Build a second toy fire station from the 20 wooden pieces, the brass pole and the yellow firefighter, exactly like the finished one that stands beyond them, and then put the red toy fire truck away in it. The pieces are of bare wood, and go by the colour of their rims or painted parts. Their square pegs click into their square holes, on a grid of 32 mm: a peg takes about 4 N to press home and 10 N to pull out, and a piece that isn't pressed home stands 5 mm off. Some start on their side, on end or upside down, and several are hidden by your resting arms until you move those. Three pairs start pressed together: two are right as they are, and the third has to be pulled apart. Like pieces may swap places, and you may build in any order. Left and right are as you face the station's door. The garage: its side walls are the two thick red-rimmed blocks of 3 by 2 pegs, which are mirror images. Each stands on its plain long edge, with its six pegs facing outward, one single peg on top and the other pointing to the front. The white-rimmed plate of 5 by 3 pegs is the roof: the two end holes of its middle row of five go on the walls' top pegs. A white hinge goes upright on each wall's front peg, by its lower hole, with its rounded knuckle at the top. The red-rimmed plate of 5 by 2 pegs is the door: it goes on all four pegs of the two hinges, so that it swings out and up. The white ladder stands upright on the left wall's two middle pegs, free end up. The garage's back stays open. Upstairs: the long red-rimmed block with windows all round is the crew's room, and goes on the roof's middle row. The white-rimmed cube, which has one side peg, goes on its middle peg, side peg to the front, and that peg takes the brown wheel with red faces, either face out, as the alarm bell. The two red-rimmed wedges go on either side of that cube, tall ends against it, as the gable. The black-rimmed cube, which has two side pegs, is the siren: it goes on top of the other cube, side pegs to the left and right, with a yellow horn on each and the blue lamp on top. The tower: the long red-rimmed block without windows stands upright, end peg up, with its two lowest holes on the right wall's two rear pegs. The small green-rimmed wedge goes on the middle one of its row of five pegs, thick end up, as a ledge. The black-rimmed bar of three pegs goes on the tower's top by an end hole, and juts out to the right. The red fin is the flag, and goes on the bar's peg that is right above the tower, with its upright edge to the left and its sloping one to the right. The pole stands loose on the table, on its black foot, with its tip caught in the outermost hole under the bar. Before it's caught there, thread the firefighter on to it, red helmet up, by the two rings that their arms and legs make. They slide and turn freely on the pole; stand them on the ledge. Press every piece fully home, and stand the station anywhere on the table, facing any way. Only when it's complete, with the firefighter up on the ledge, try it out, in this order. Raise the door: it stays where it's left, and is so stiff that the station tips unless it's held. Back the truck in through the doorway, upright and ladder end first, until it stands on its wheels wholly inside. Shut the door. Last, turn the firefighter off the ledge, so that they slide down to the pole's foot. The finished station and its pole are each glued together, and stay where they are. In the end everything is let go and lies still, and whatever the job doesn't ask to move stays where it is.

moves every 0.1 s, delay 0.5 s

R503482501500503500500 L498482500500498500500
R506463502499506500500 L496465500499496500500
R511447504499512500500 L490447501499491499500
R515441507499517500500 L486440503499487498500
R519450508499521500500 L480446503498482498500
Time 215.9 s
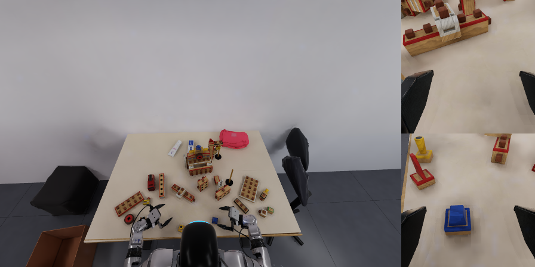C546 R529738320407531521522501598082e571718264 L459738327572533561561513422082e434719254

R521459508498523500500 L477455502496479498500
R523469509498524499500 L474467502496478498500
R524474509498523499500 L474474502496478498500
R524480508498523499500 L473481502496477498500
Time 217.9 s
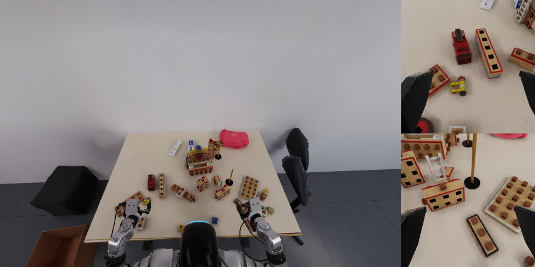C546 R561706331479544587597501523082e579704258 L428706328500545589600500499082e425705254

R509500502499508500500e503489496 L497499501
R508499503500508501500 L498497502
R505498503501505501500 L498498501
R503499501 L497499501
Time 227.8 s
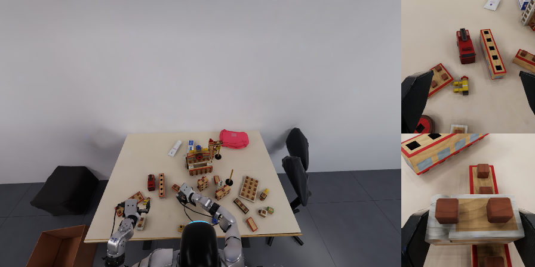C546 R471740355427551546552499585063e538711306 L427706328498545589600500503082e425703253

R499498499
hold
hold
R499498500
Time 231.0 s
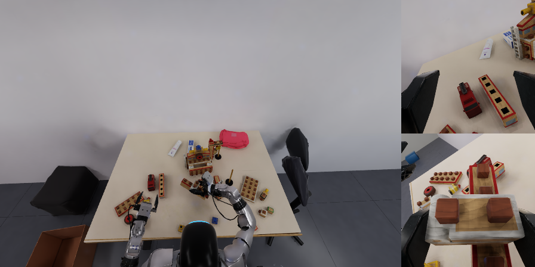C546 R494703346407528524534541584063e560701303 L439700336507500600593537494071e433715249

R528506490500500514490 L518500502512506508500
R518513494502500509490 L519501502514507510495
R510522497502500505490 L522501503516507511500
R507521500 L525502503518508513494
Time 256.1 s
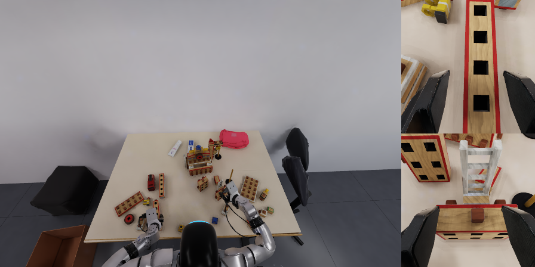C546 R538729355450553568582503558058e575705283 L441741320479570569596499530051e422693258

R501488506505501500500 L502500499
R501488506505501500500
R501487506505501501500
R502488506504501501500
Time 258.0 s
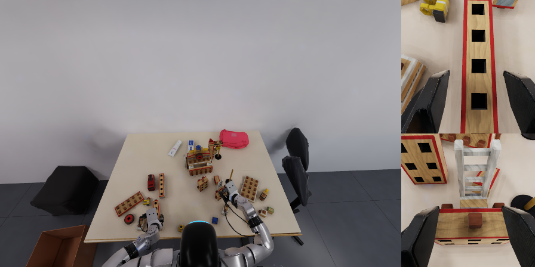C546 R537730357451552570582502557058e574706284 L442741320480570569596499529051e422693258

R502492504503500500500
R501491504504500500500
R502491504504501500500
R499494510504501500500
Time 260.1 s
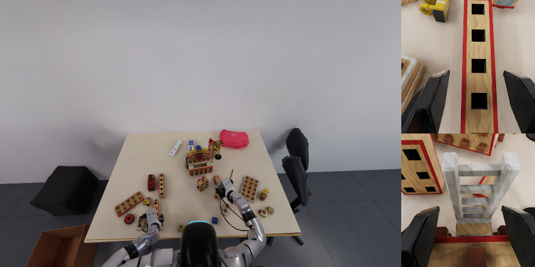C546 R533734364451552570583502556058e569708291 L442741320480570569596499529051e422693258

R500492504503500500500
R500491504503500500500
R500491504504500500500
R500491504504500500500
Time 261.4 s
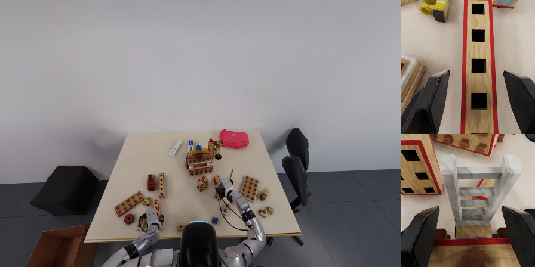C546 R533735364451552570582502557058e568708291 L442741320480570569596499529051e422693258

R501491504503501501460
R500491504503500501460
R500491503503500501469
R500491503503500501470
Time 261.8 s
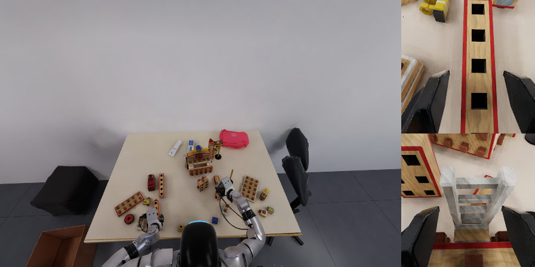C546 R533733365451553570582501557058e568708292 L442741320480570569596499529051e422693258

R500491503503500501470
R500488504503500501490
R501485503503500501490
R500481503
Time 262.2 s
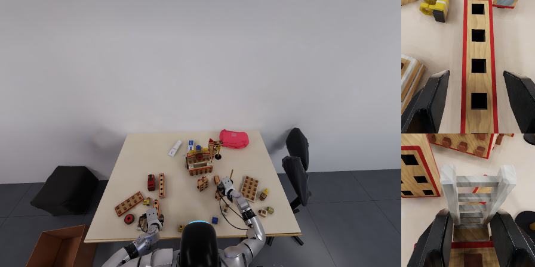C546 R533733365452553570583501556031e568708292 L442741320480570569596499529051e422693258

R500476504503500501490
R499473504503500501490
R500473503
R500479503
R500485503
R500489503503500501490
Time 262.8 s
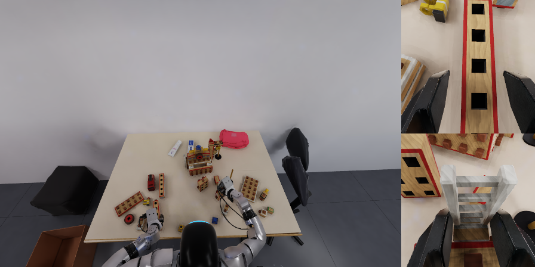C546 R533731365451553570582501557031e569707292 L442741320480570569596499529051e422693258

R500489503503500501490
R500489503503500501490
R500489504503501501490
R500490504503501501490
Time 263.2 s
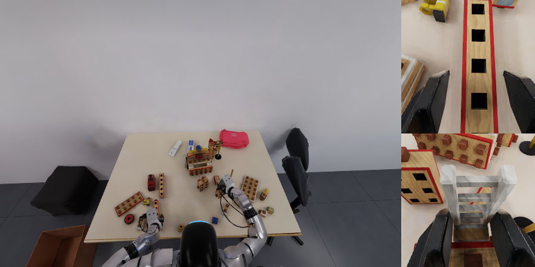C546 R533727365451553570582501557031e569704293 L442741320480570569596499529051e422693258

R500489504503500501490
R499490503503500502490
R499490503503500501490
R500490504503500501490
R499491503503500501490
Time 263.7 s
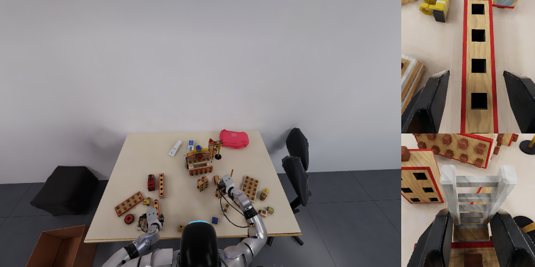C546 R533726365451553569582501557031e569704293 L442741320480570569596499529051e422693258

R500491504503500501490
R500491503503500501490
R500491503503500501490
R500491503503500501490
R500491503503500501490
R500491503503501501490
R500491504503501501490
R500491503503500501490
R500491503
R500491503503500501490
R498473503503499501490
R496455503503498501490
R486442502502497501490
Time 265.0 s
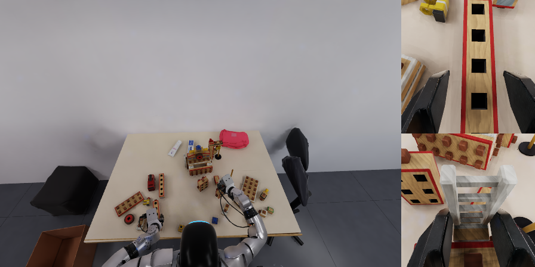C546 R533726365452553570583501556031e569704293 L442741320480570569596499529051e422693258

R477442500502495502490
R469456499501495501490
R465470499500495501490
R466478500500495501490
R465485500500495501490
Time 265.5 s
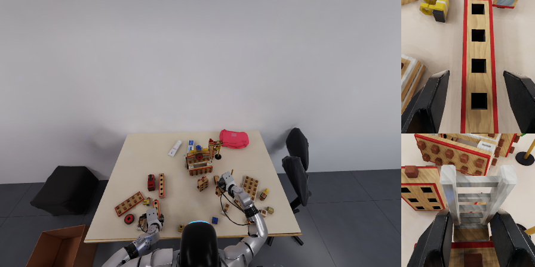C546 R532717365451552570582500558031e569700295 L442741320480570569596499529051e422693258

R462490500500495501490
R461492501501495501490
R460494501501495501490
R460496502502495501490
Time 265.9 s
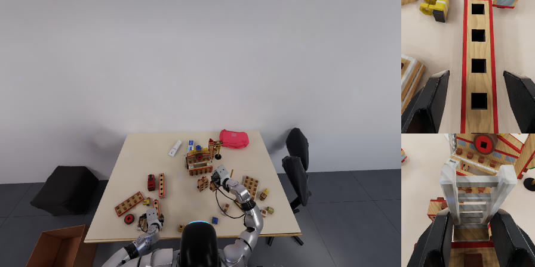C546 R521703365445551567577500564031e564694302 L442741320480570569596499529051e422693258

R461497502502495500490
R461497504503496500490
R461499504503496500490
R462500505503496501490
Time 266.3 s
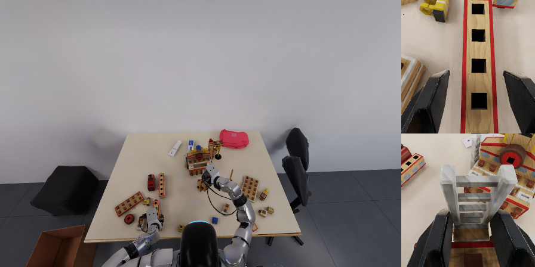C546 R507701365441552562572501569031e556693308 L442741320480570569596499529051e422693258

R464504505503496501490
R463508504503496501490
R465510505504496501490
R469514505504496501490
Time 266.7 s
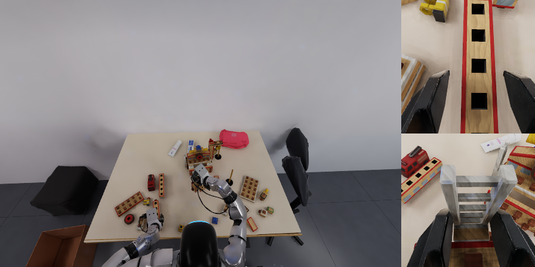C546 R494703364437552557568501574031e548693311 L442741320480570569596499529051e422693258

R472519505504496501490
R475521505504496500490
R480525504504497500490
R486525505504497500490
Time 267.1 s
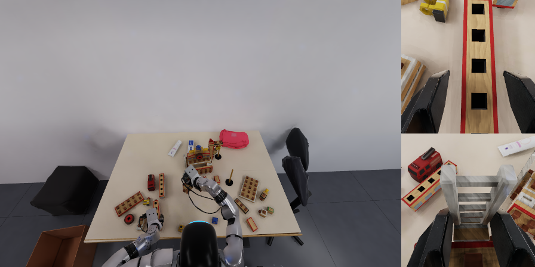C546 R479708363433553552563502578031e539694313 L442741320480570569596499529051e422693258

R490521504504498501490
R493511504504498501490
R495507503504499501490
R496506503504499500490
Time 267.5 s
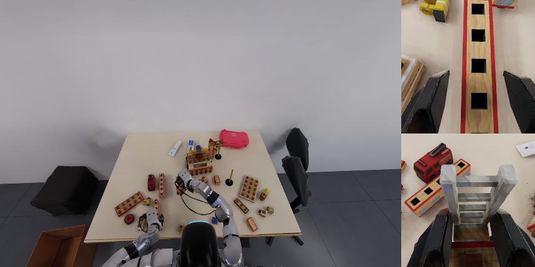C546 R470716363430552549559502581031e532696312 L442741320480570569596499529051e422693258

R495506502503498501490
R495504503503498501490
R496500503503499501490
R496499502503499500490
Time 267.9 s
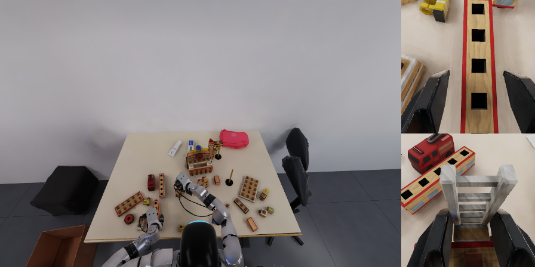C546 R467726364429552548557502582031e529700311 L442741320480570569596499529051e422693258

R496499501503499500490
R496498501503498500490
R496498501503498501490
R496498501504499501490
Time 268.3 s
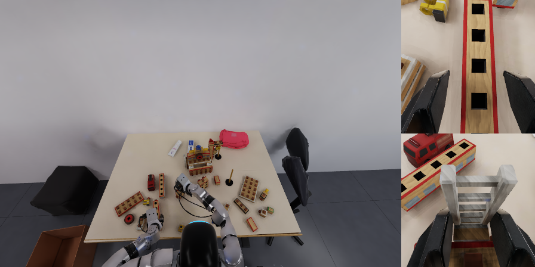C546 R467731364429552548557502582031e528702310 L442741320480570569596499529051e422693258

R496499501503499500490
R496500500
R497500500
R498499500
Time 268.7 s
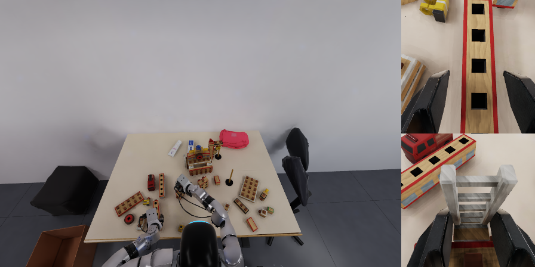C546 R467733365429552548557502582031e527703310 L442741320480570569596499529051e422693258

R498499500
R498499499
R498499499
R498499500
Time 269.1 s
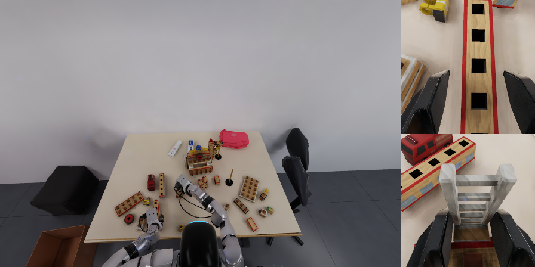C546 R466733365428550548556501583031e527703309 L442741320480570569596499529051e422693258

R498498500
hold
R498499499
R498499500
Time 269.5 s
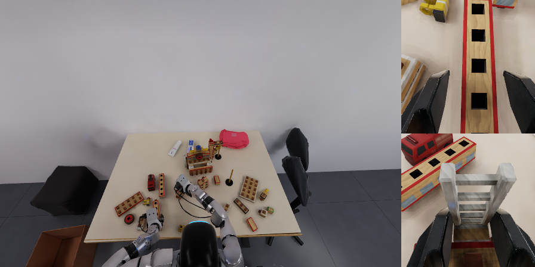C546 R466733365428550548556501583031e527703309 L442741320480570569596499529051e422693258

R498498500
hold
R498499499
R498499499502499500521
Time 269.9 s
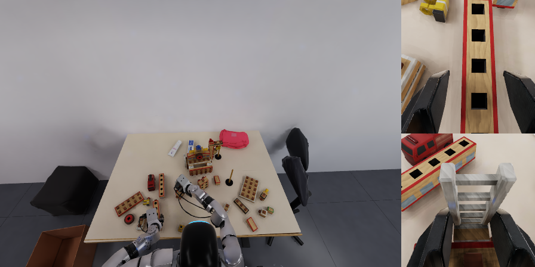C546 R466733365428550548556501583031e527703309 L442741320480570569596499529051e422693258

R498499499501499500521
R498498500501499499517
R498495501
R498494501
R497494501
R497494501
R500492499
R503490497
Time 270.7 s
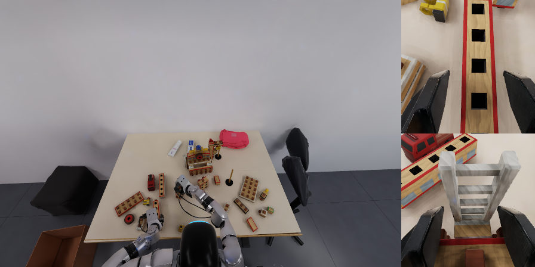C546 R467734365428551548556501583050e527703309 L442741320480570569596499529051e422693258

R505487493 L505493504502506500500
R508486491 L510486508503512499500
R508483488 L520479516505518499507
R509482487 L527476523506521498507
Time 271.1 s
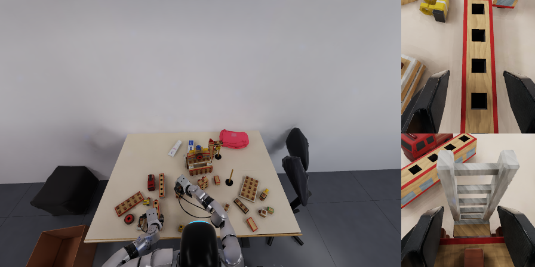C546 R467734365429551548556501583050e527703309 L442741320480570569596499529051e422693258

R503485490502498502500 L521484516504515499500
R510484488502500503500 L520489514502514499505
R521482486503502504500 L524489518502515499505
R519483488503501503500 L519491515502513500500
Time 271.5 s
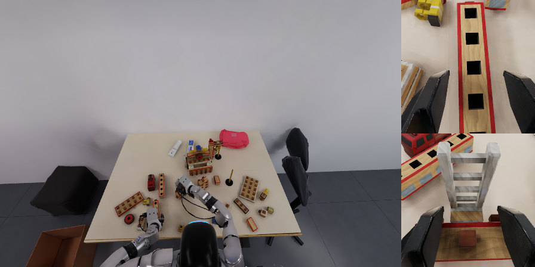C546 R471732363430552548556500583050e533705309 L443739321486569571598498521053e422690259

R518482487504500504500 L517499510499511500505
R524484488504501504500 L517499511499512500500e501515513
R531486487504502504500 L521493517501514500500
R530484487504502505500 L520498514499514501500
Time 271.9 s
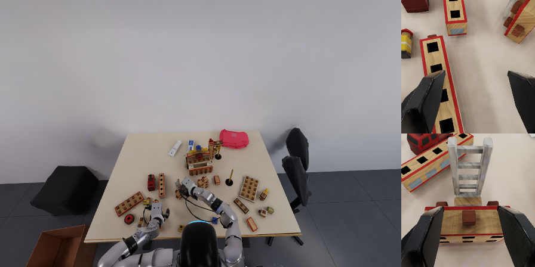C546 R477730359430551549557500582050e540706308 L452732329503564577600496500061e422687264

R531484488504502505500 L521496515501514501500
R533485490504503505500 L521497515501513500500
R531484490505502506500 L519496517502514501500
R531485489505501506500 L519494519502514501500
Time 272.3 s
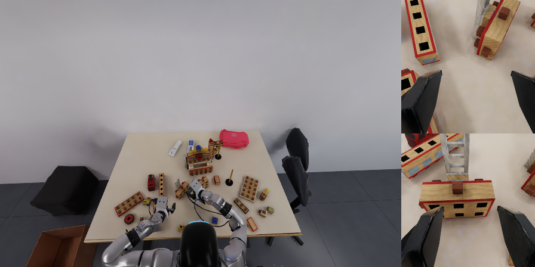C546 R485728356430549552559499580050e550709305 L459728334515560579599495486066e422689269

R531484491506502506500 L518495519502513502500
R532484491506502506500 L519496519502513502500
R533485492506502506500 L520496519503514501500
R533484493506502506500 L518496519503513501500
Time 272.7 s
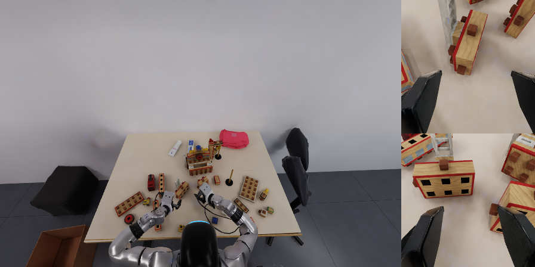C546 R500726351432546557563499577050e562709296 L469725341532558575594494466066e424695277

R533484493506502505500 L519496520504513501500
R536484493507503505500e513492469 L520496521504513500500
R535484494507503505500e510493471 L520497521504513500500
R534484495507503504500 L519500521504512501500
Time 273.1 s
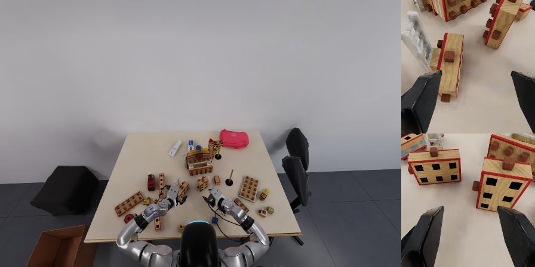C546 R514725347432542560566500575050e572708286 L478723347545556569586494449066e427698286

R533482498508504502500 L517502519504511501500
R528485498507503502500 L514502517504509500500
R523486499506503502500 L510501515504507500500
R517489500505502501500 L508498512504505500500
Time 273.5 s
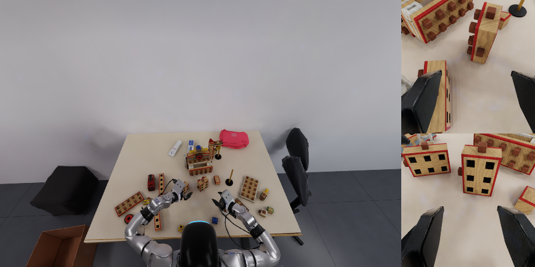C546 R526724343432537563569503572050e578704275 L487722353558553562575495434066e432699294

R514491500504502501500 L506498511504504500500
R512492500504502501500 L507498509504504500500
R512493500504502501500 L507498509504504500500
R511493500503502501500 L506497509504503500500
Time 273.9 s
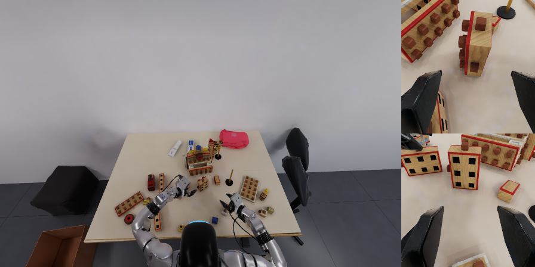C546 R536722340433533567571502570050e580702267 L492724358565552555566496425066e437700299

R510494500503502501500 L506497508503503499500
R510495500503502501500 L506496508503503499500
R510494500503502501500 L507496508503503499500
R508495500 L505494507503502500500
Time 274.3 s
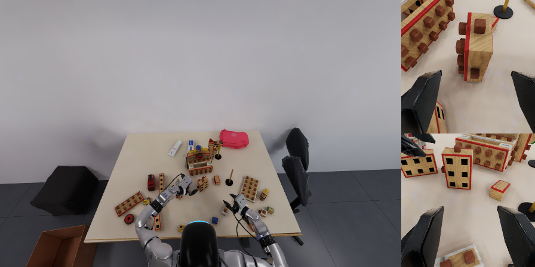C546 R541721339434529569573502568050e580701264 L495727360569551552561497421066e440701301

R504496501 L503492506503501500500
R503496502 L501491504503500500500
R502497502 L502491504503500500500
R502497501 L502491504503500499500
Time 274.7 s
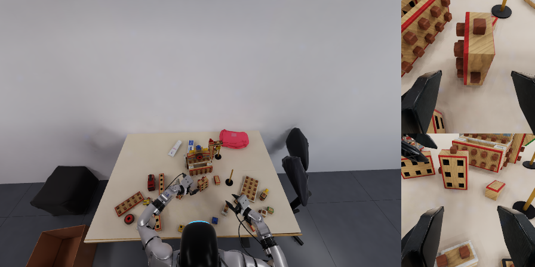C546 R544720339435527571574502567050e580701262 L497729362571550549558498419066e442702303

R502497501 L501491504
R502497501 L502491504
R502497501 L501492504
R502497501 L501492504
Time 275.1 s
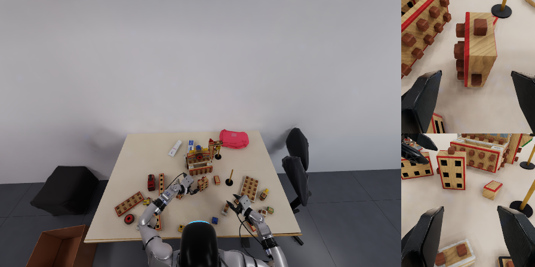C546 R545719339436527572575501567050e580701261 L498730362571551549558498418066e443702303

R502497501 L501492503
R502497501 L501492503
R502497501 L502491503
R501498501 L501491504
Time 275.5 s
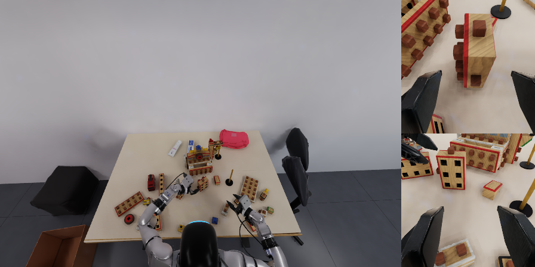C546 R545719339436527572575501567050e580701261 L498729362571550549557498418066e443702303

L501491504
L501491504
L501491504
L507495508
L511498511
L510500510
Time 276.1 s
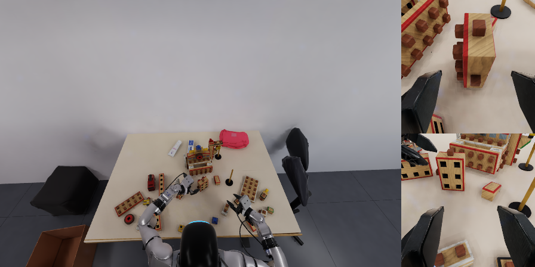C546 R546719339436526572575501566050e580701261 L498730362571550549557498418066e443702303

L506500510502500501500
L508500509
L508500509
L506498506
L504497506
L506497506502500501500
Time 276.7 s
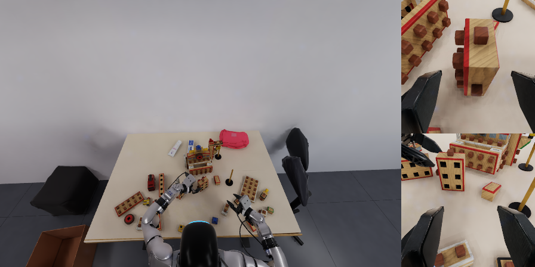C546 R546719339436526572575501566050e580701261 L501730364571549550558498418066e446703305

L507498506
L506498506
L506498505
L504496505
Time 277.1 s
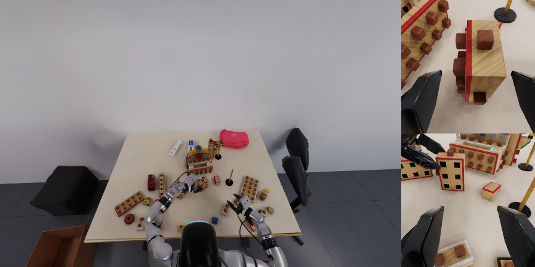C546 R546719339436526572575501566050e580701261 L503732366571550550558498418066e449703306

L502495504
L502494503
L503494502
L503494502
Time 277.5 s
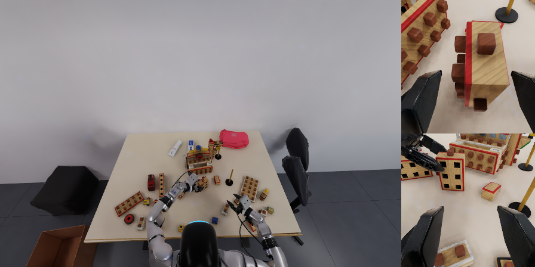C546 R546719339436526572575501566050e580701261 L504733367571550550558499419066e451703307

L503494501
L503494501
L503494501
L503494502
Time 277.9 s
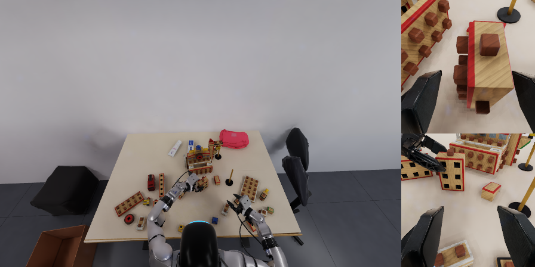C546 R546719339436526572575501566050e580701261 L505734368570550550559499419066e452703308

L503494502
L503494502
L502494502
L502494502
L502496501
L502497501
L502497501
L501497501
L501497501
L501496501
L501497501
L501497501
L501497501
L501497501
L501497501501500500460
L501497501501500500460
L501497500500500500460
L501498500500500500460
L501498500500500500460
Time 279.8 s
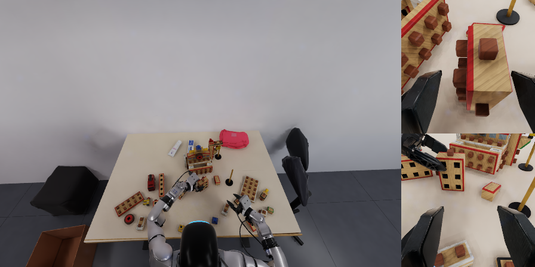C546 R546719339436526572575501566050e580701261 L505733368571550550558500419066e452703308

L501498501501500500460
L501495501
L501492500
L501487500
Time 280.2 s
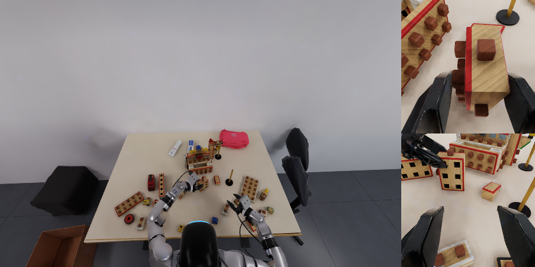C546 R546719339436526572575501566050e580701261 L505733368571550550558500419043e452703308

L501482501
L501478501
L501477501
L501483501
L502490500
